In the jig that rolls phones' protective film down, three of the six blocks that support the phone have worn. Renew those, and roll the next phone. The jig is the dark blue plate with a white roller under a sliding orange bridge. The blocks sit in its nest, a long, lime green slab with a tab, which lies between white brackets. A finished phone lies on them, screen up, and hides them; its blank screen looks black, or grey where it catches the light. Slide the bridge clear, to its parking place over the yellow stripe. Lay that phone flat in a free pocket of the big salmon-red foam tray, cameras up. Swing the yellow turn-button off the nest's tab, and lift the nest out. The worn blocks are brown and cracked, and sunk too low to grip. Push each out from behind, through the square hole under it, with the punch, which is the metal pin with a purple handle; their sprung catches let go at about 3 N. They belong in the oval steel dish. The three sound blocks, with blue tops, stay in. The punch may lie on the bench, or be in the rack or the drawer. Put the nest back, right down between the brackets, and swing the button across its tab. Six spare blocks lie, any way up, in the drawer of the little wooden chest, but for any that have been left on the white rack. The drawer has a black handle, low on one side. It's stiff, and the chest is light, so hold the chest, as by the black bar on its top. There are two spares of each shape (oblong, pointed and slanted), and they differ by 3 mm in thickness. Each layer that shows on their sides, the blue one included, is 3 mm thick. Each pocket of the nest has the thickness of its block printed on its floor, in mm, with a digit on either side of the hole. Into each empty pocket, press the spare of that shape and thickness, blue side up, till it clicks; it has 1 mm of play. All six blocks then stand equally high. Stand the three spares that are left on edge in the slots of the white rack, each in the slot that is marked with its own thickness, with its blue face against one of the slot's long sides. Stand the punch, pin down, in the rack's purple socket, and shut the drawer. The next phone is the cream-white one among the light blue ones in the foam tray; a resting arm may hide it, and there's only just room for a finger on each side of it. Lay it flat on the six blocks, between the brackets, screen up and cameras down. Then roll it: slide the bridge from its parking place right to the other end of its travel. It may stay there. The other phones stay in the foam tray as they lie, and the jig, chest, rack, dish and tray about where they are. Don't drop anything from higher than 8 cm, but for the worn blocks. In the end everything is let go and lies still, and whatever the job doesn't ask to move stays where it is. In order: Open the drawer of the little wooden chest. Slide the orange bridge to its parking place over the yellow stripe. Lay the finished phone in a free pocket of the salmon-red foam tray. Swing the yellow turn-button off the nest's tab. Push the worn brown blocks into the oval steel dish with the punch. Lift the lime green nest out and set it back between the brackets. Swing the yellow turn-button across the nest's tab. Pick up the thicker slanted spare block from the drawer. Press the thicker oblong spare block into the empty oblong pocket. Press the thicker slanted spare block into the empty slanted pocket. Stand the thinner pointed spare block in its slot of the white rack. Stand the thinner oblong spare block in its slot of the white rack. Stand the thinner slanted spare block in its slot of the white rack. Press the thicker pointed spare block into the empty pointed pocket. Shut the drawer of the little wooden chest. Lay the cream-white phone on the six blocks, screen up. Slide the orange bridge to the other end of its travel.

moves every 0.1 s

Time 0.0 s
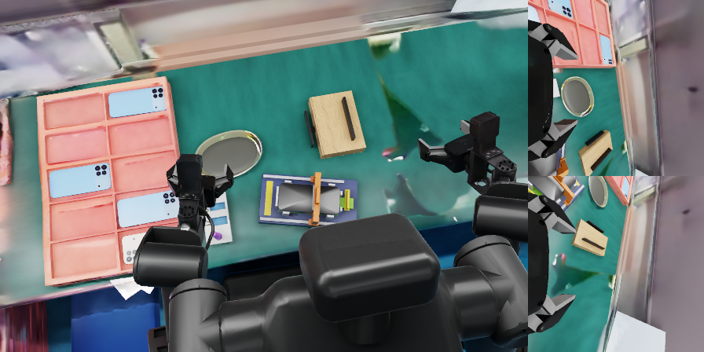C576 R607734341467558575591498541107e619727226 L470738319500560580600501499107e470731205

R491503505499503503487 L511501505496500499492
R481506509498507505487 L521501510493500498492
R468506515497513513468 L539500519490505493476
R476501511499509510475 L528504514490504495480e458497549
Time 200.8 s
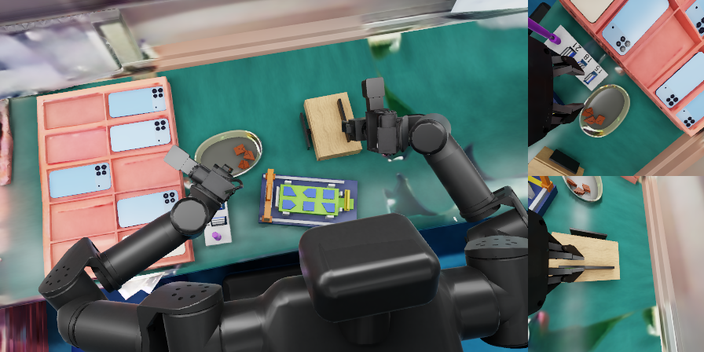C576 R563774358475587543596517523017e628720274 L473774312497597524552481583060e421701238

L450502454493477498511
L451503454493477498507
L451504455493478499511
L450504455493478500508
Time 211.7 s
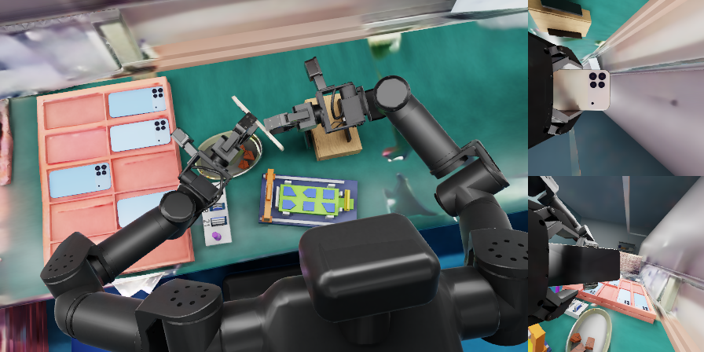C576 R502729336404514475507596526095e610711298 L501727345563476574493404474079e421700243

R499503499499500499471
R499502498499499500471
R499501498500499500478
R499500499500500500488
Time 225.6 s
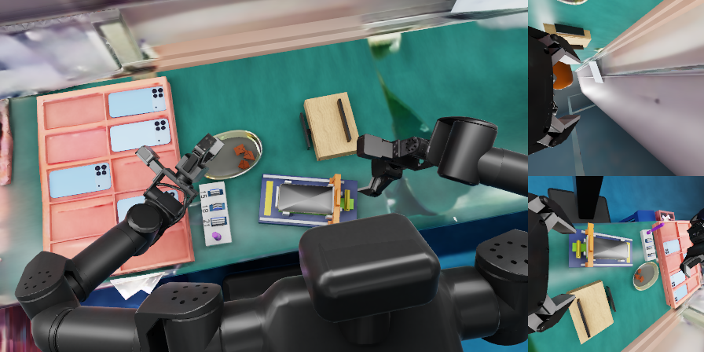C576 R564757320450587503506500600106e658680280 L480733335563476574493404474096e415692235

hold
hold
hold
hold
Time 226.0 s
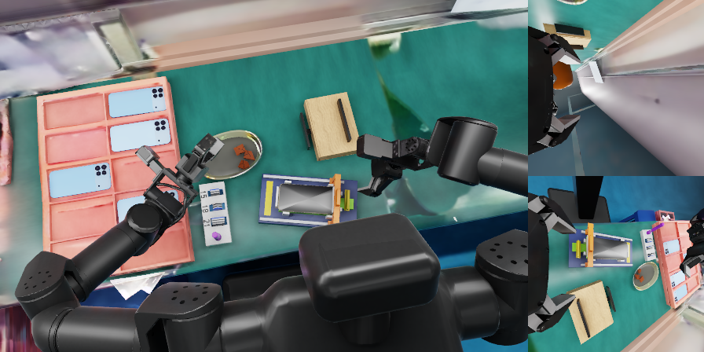C576 R563757320450587503506500600106e658680280 L480733335563476574493404474096e415692235

hold
hold
hold
hold
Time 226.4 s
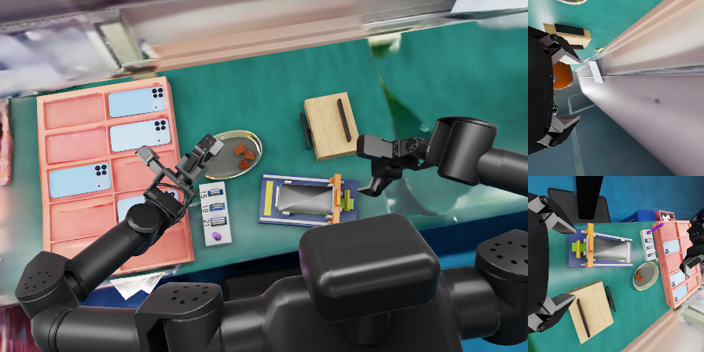C576 R563757320450587503506500600106e658680280 L480733335563476574493404474096e415692235

done
